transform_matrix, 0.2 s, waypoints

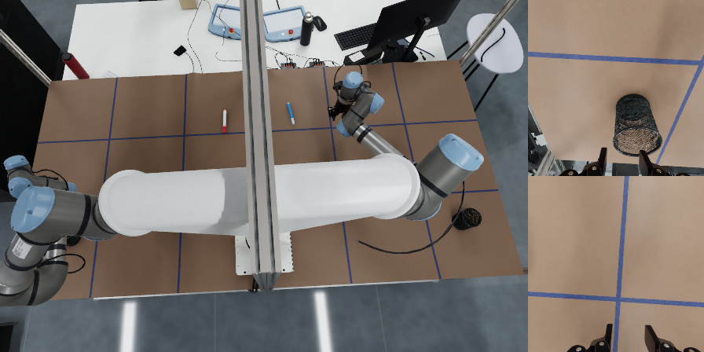R 594 -419 117, -2 2 -100, 2 -100 -2, 44. L 145 947 157, -54 1 -84, 0 -100 -1, 44. Camera -250 -5 1615, 35 -1 -94, -6 -100 -1
right matrix: 1.000 0.024 -0.021 0.594 0.024 -0.999 0.020 -0.419 -0.020 -0.021 -1.000 0.117; gripper: 0.044
left matrix: 0.839 -0.001 -0.545 0.145 0.005 -1.000 0.009 0.947 -0.545 -0.011 -0.839 0.157; gripper: 0.044

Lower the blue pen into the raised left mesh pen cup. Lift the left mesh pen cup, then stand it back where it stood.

right matrix: 0.997 0.077 0.014 0.639 0.077 -0.997 0.014 -0.320 0.015 -0.013 -1.000 0.098
left matrix: 0.805 -0.012 -0.593 0.113 -0.009 -1.000 0.009 0.956 -0.593 -0.002 -0.805 0.151
